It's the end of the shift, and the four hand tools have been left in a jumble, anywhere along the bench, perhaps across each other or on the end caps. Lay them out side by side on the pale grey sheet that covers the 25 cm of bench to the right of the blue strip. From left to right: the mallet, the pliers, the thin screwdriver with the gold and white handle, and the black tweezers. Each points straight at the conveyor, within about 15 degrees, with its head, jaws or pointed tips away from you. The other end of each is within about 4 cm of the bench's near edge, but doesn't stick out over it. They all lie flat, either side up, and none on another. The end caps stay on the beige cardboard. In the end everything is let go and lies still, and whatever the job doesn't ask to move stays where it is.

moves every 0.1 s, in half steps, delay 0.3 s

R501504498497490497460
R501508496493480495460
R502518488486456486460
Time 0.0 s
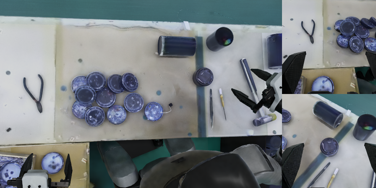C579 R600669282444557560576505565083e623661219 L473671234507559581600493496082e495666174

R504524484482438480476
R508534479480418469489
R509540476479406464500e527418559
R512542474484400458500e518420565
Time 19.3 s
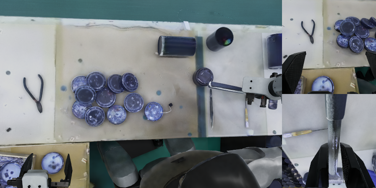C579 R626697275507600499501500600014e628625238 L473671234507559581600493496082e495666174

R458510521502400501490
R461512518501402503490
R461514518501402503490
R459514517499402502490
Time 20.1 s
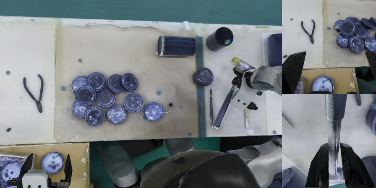C579 R610700283502600507406500533014e622624250 L473671234507559581600493496082e495666174

R496548505501480503490
R502544507503494503490
R504530506
R504518506504504501490
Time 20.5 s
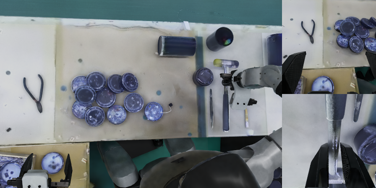C579 R607708283499600505400499501014e617624257 L473671234507559581600493496082e495666174

R505508504504504501490
R506504502
R506502500
R506500500
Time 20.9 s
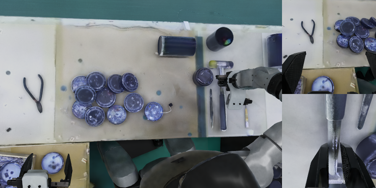C579 R606712284498600507400498500014e614626260 L473671234507559581600493496082e495666174

R506500500
R506498500
R506498500
R504498500
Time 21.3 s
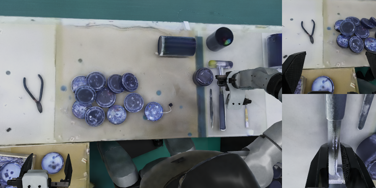C579 R606713284497600507400497500014e614627261 L473671234507559581600493496082e495666174

hold
hold
hold
hold
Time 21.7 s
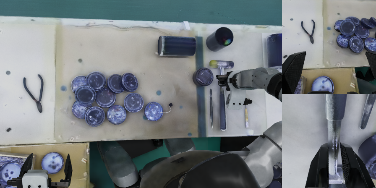C579 R607713284498600508400498501014e614627260 L473671234507559581600493496082e495666174

R500500500500502500514
R500500500500502500511
R500500500500500500508
hold
hold
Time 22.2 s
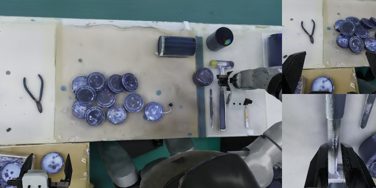C579 R607713284497600508400497502024e614626260 L473671234507559581600493496082e495666174

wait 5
R500494500
R500488500
R499470497
R498460493496500499500
R490452475492498499500
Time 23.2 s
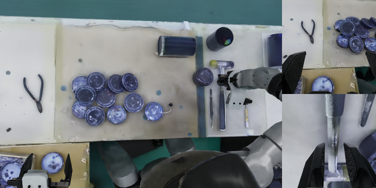C579 R607712285498600509400497502024e615626259 L473671234507559581600493496082e495666174

R482452457486498497500
R467464430481498499500
R456478411474496501500
R452494407473496503500
